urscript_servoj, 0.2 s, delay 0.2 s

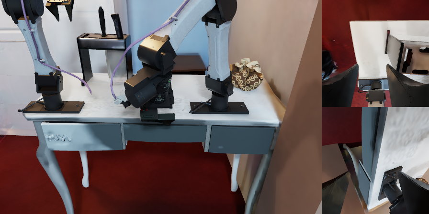R joints 133 102 69 -71 25 39, -119 -108 65, 47 12 -88, 87 9 48, 87. L joints 1 80 100 -81 2 3, 268 310 282, 48 -3 -88, -5 -100 0, 50. Camera -810 -101 489, 86 1 -51, 1 -100 0
servoj([2.3252, 1.7877, 1.2104, -1.2468, 0.4380, 0.6878]) # right
rq_move(1) # right
servoj([0.0133, 1.3897, 1.7374, -1.4197, 0.0323, 0.0525]) # left
rq_move(108) # left

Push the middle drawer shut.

servoj([2.3252, 1.7859, 1.2104, -1.2468, 0.4280, 0.6888]) # right
rq_move(0) # right
rq_move(107) # left
